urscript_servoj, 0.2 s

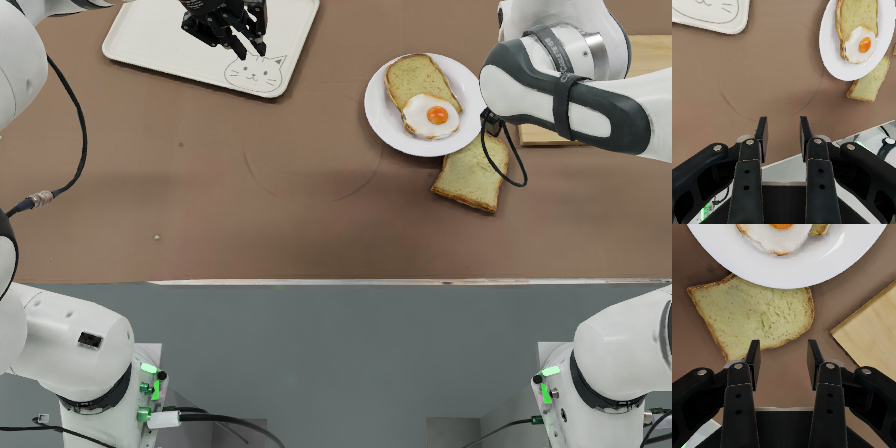R joints 17 -21 3 -147 1 127 -27, 382 -252 124, 0 0 -100, 74 -67 0, 40. L joints -18 -15 -6 -125 -26 113 -6, 433 150 249, -7 -38 -92, -7 -92 39, 31. Camera -211 16 1063, 40 1 -92, 0 -100 -1
servoj([0.3051, -0.3637, 0.0563, -2.5674, 0.0193, 2.2126, -0.4687]) # right
rq_move(139) # right
servoj([-0.3184, -0.2651, -0.1043, -2.1857, -0.4540, 1.9755, -0.0997]) # left
rq_move(166) # left

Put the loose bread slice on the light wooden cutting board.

servoj([0.3435, -0.3840, 0.0626, -2.6558, 0.0453, 2.3073, -0.5140]) # right
rq_move(138) # right
servoj([-0.3508, -0.2965, -0.1366, -2.2671, -0.5218, 2.0674, -0.1250]) # left
rq_move(167) # left
